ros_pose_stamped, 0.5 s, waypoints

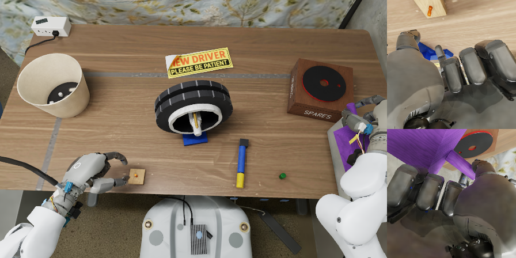R 482 -411 246, 58 10 -81, -38 91 -16, 15, tips -32 -160 231, -31 -184 232, -9 -152 134, 12 -153 130, 32 -156 123. L 354 212 95, 12 -47 -87, 97 25 0, 33, tips -55 147 228, -54 192 229, -23 155 128, -2 156 126, 18 165 120. Camera 163 4 823, 41 0 -91, 0 -100 0
right_pose: {position: {x: 0.4824, y: -0.4113, z: 0.2456}, orientation: {x: -0.209, y: 0.928, z: -0.015, w: 0.307}}
right_gripper: {position: 0.0151}
right_thumb: {thumb_x: -0.0324, thumb_y: -0.1596, thumb_z: 0.2313}
right_index: {index_x: -0.0310, index_y: -0.1840, index_z: 0.2318}
right_middle: {middle_x: -0.0095, middle_y: -0.1518, middle_z: 0.1340}
right_ring: {ring_x: 0.0120, ring_y: -0.1532, ring_z: 0.1296}
right_little: {little_x: 0.0321, little_y: -0.1561, little_z: 0.1232}
left_pose: {position: {x: 0.3536, y: 0.2117, z: 0.0949}, orientation: {x: 0.594, y: 0.763, z: -0.155, w: 0.199}}
left_gripper: {position: 0.0331}
left_thumb: {thumb_x: -0.0545, thumb_y: 0.1472, thumb_z: 0.2278}
left_index: {index_x: -0.0544, index_y: 0.1916, index_z: 0.2291}
left_middle: {middle_x: -0.0231, middle_y: 0.1555, middle_z: 0.1276}
left_ring: {ring_x: -0.0022, ring_y: 0.1563, ring_z: 0.1260}
left_little: {little_x: 0.0184, little_y: 0.1645, little_z: 0.1195}

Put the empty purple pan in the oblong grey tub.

right_pose: {position: {x: 0.4806, y: -0.4734, z: 0.2099}, orientation: {x: -0.111, y: 0.970, z: -0.035, w: 0.211}}
right_gripper: {position: 0.0000}
right_index: {index_x: -0.0309, index_y: -0.1837, index_z: 0.2317}
left_pose: {position: {x: 0.3525, y: 0.2066, z: 0.0645}, orientation: {x: 0.594, y: 0.767, z: -0.151, w: 0.191}}
left_gripper: {position: 0.0356}
left_thumb: {thumb_x: -0.0545, thumb_y: 0.1473, thumb_z: 0.2278}
left_index: {index_x: -0.0543, index_y: 0.1914, index_z: 0.2291}
